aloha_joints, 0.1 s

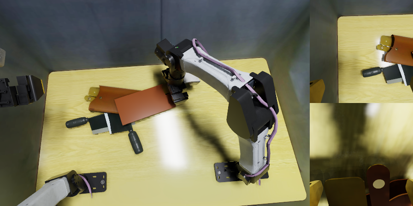R joints 32 128 103 -70 -4 108, 342 -80 31, -11 1 -99, -96 -25 10, 94. L joints 14 77 96 -82 6 10, 276 359 296, 47 0 -88, 3 -100 1, 94. Camera 94 17 697, 28 -2 -96, -7 -100 0
[0.237, 1.343, 1.683, -1.435, 0.104, 0.182, 1.00, 0.565, 2.242, 1.800, -1.213, -0.067, 1.877, 1.00]

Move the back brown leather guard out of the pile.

[0.237, 1.343, 1.683, -1.435, 0.104, 0.182, 1.00, 0.568, 2.213, 1.740, -1.113, -0.076, 1.888, 1.00]
